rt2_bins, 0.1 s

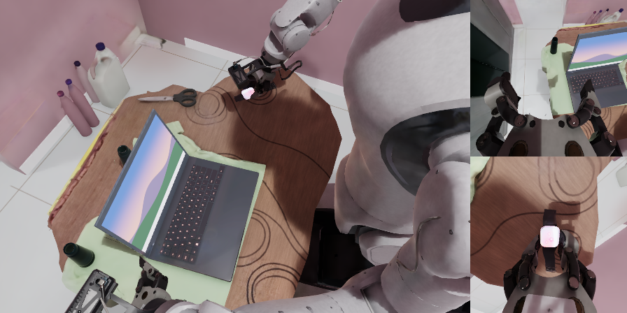R 318 -315 94, 37 17 -91, 60 -79 10, 36. L 450 351 279, 77 -21 -60, -25 -97 2, 121. Camera 235 397 905, 9 -50 -86, -98 -18 0

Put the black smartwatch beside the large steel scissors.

0 139 131 129 128 129 120 204 128 128 128 128 128 128 0
